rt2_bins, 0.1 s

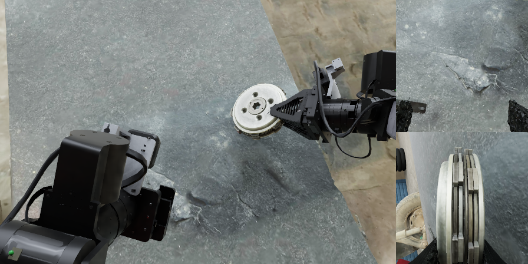R 362 -211 88, 50 69 -53, -23 -48 -84, 29. L 259 67 182, 43 -29 -85, -52 -85 3, 82. Camera 95 21 700, 40 -11 -91, -26 -96 0

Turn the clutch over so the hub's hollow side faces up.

0 128 138 127 122 125 127 255 127 130 129 128 128 129 35
